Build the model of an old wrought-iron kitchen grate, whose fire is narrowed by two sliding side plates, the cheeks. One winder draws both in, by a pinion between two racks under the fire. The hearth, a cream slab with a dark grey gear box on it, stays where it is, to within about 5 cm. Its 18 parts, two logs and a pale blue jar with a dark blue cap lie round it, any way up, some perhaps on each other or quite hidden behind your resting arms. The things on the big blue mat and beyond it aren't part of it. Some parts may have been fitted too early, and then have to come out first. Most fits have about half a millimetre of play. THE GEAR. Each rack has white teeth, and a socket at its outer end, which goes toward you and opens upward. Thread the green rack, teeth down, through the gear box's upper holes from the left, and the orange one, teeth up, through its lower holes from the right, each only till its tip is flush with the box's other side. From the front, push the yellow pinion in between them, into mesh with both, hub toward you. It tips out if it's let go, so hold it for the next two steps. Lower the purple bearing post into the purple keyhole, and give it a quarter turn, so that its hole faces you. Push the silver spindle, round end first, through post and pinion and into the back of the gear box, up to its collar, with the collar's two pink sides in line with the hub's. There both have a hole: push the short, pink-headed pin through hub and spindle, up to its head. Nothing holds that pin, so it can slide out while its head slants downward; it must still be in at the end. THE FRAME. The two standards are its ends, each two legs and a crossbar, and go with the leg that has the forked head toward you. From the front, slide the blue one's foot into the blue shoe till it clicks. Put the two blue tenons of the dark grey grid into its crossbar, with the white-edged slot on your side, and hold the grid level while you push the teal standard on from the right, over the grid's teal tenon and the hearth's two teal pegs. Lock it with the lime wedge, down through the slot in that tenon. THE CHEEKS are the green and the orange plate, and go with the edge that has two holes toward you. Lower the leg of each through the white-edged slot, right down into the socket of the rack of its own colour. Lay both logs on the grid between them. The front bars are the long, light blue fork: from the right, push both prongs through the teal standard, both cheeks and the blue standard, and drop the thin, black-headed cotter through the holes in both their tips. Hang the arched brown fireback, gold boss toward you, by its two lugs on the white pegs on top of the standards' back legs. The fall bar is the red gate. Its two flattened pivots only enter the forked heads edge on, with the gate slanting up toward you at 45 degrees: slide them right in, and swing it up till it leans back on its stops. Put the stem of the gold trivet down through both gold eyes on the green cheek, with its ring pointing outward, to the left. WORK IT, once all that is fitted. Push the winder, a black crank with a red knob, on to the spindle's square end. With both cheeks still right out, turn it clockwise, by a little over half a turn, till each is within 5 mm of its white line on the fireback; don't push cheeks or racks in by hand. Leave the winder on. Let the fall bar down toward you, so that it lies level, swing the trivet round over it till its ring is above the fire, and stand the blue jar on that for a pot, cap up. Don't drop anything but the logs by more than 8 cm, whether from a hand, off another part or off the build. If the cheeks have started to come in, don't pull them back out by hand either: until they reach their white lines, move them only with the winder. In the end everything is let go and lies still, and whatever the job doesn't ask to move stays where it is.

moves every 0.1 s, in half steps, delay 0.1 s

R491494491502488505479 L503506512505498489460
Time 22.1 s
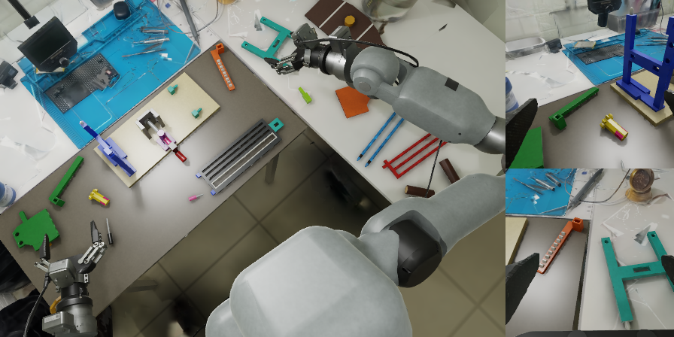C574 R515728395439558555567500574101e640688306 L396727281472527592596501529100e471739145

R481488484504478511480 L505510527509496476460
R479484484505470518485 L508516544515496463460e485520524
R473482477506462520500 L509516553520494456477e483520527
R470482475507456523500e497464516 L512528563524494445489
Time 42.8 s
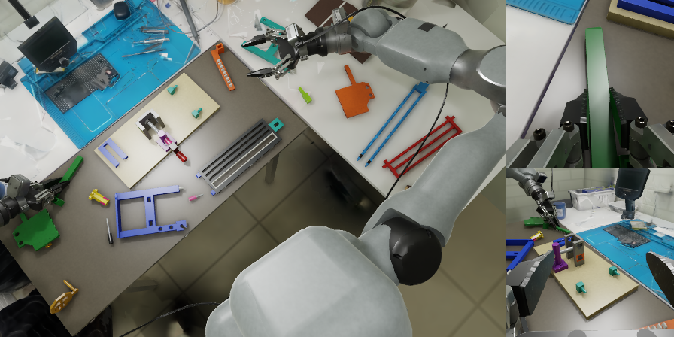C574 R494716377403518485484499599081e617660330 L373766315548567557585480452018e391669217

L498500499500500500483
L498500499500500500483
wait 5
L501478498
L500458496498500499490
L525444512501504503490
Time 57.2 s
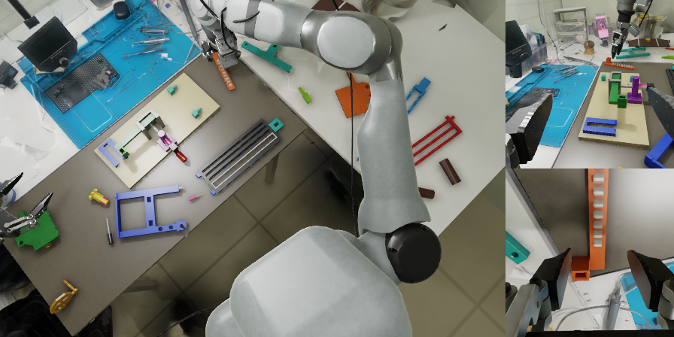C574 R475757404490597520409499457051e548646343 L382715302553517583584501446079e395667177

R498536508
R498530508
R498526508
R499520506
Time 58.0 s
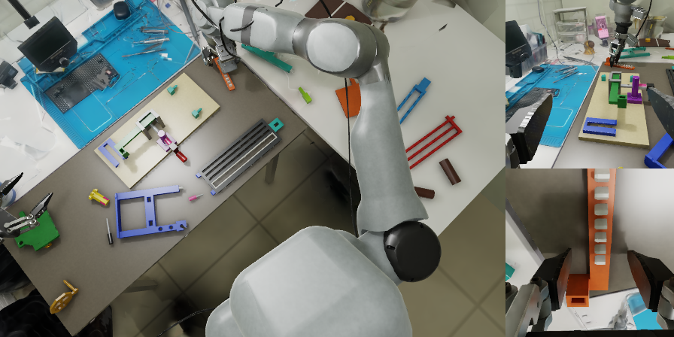C574 R474766406490598520409499458051e545652344 L382715302553517583584501446079e395667177

hold
R501500503502500501460
R501500503502500501460
R503500499500500500461
R502498501500500500479
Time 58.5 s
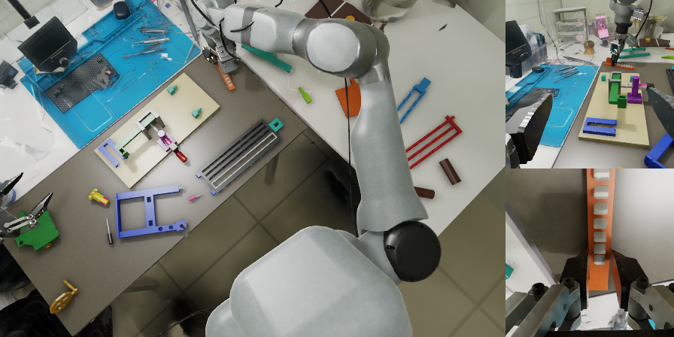C574 R474766406490597520409499458020e545652344 L382715302553517583584501446079e395667177

R502498501500500500484
R501498503500500500484
R500500500500500500484
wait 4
R499476502
R499454502
R488446483504524500490
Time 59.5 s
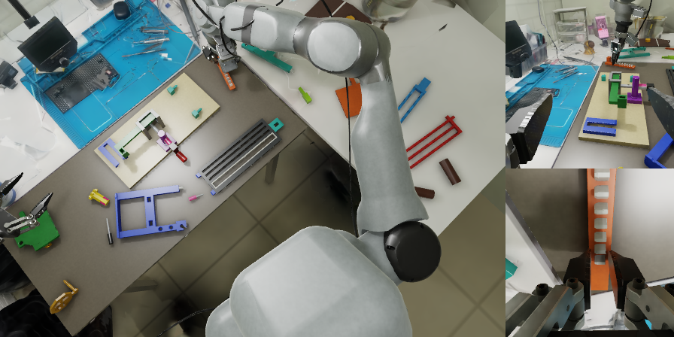C574 R475764406490597520409500458018e545651344 L382715302553517583584501446079e395667177

R479452459506546501490
R469472435505556498490
R466484431503564499490
R458494425496560503490
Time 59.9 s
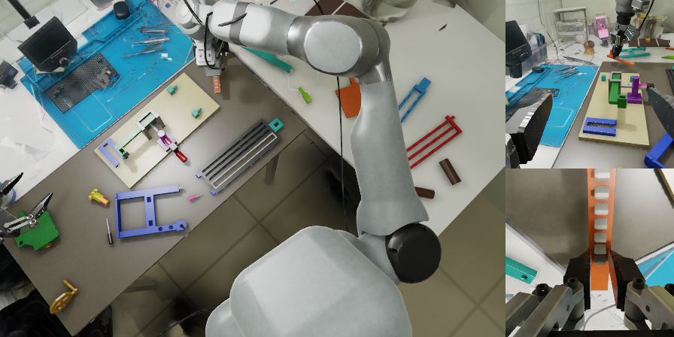C574 R471756399499597526400500494018e541644340 L382715302553517583584501446079e395667177

R456496429493558506490
R457504436493556506490
R455512441496552505490e470528499
R460516453499548502490e461534497
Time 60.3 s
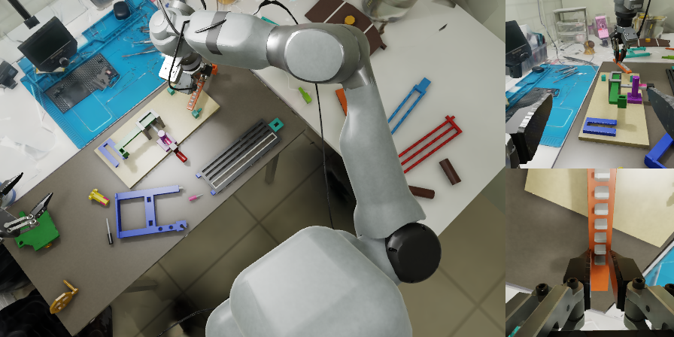C574 R463755385507597522408498538018e533645338 L382715302553517583584501446079e395667177

R460518457499544497490
R469514472500534496490
R474512481501526498490
R484510488501522498490
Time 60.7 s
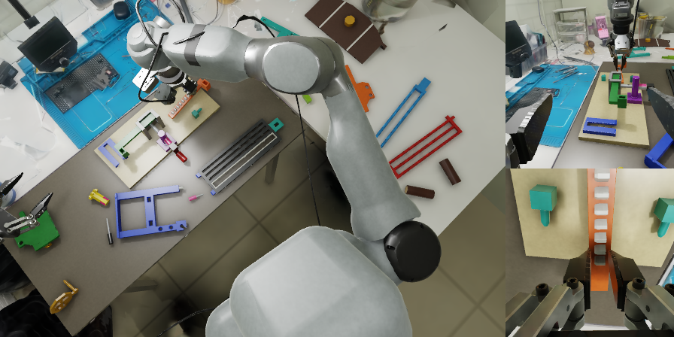C574 R457758378514597519423499563018e524650336 L382715302553517583584501446079e395667177

R484508486501516498490
R490504493501508498490
R495502496
hold
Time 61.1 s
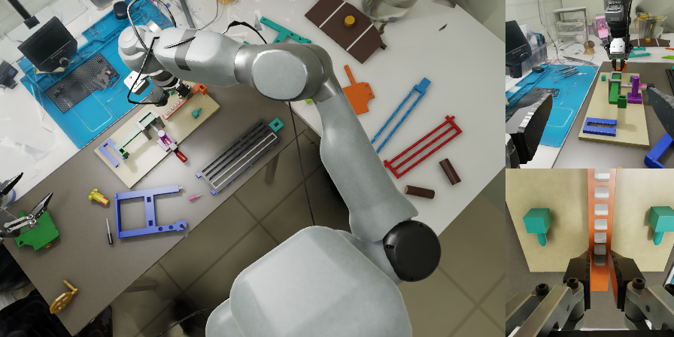C574 R455759376517597519429499570018e520653335 L382715302553517583584501446079e395667177

hold
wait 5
R496496498496500503490
R495492497494500504490
R495492497
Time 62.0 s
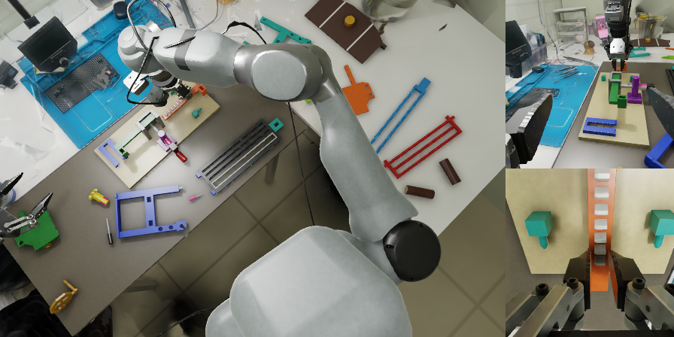C574 R455759376517597517429500570018e520653335 L382715302553517583584501446079e395667177

R495496497
R494498495
R491500491
R490500489
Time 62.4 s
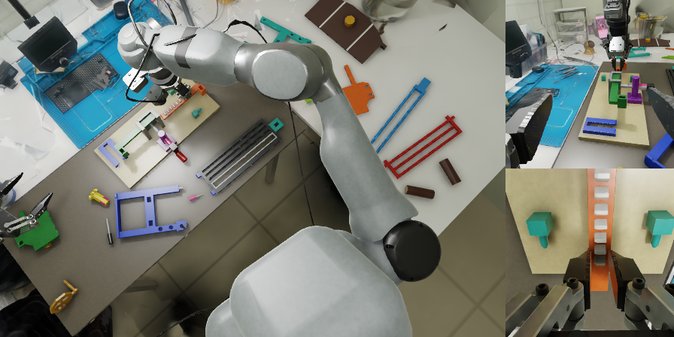C574 R454758376516597516429500571018e520653335 L382715302553517583584501446079e395667177

R492500489
R493498492
R490498493
R489500490
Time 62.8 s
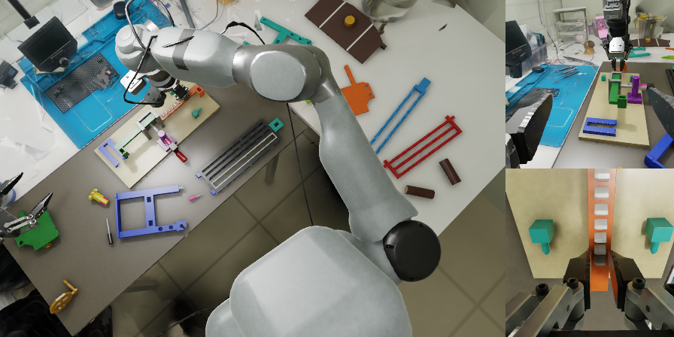C574 R453758374516597516429500571018e520653334 L382715302553517583584501446079e395667177

R488500488
R490500489
R486500487
R485500489
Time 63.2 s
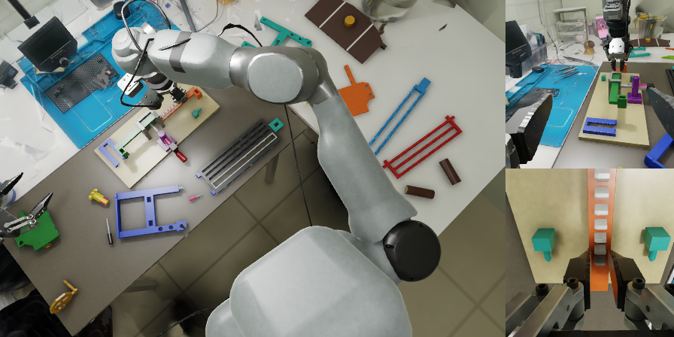C574 R451758373516597516429500571018e518653333 L382715302553517583584501446079e395667177

R489498490
R489498490
R490498489
R488500488
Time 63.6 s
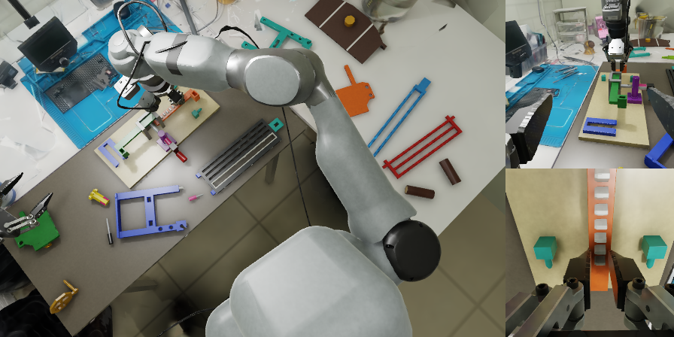C574 R450758371516597516429500571018e517653333 L382715302553517583584501446079e395667177

R488500488
R484500486
R487498490
R489498490
